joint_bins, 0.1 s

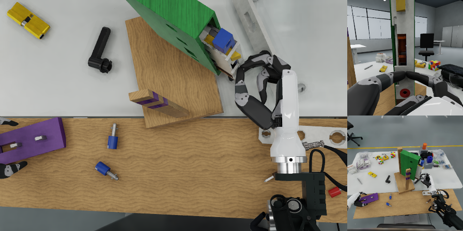R joints 10 -2 50 63 -53 -17 33, 447 -105 172, 50 85 19, 87 -50 -2, 0, tips -3 126 200, -3 147 204, -13 120 143, -34 125 144, -52 130 146. L joints 3 57 -32 -95 78 32 12, 276 345 37, 21 -52 -83, 93 38 0, 77, tips 10 86 207, 12 183 215, 20 119 144, 41 125 145, 59 131 146. Camera 317 -162 859, 6 22 -97, 12 -97 -21

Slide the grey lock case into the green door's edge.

128 128 128 128 128 128 128 0 128 128 128 128 128 128 128 128 128 128 128 128 128 128 128 128 128 128 128 128 128 128 200 128 128 128 128 128 128 128 128 128 128 128 128 128 128 128
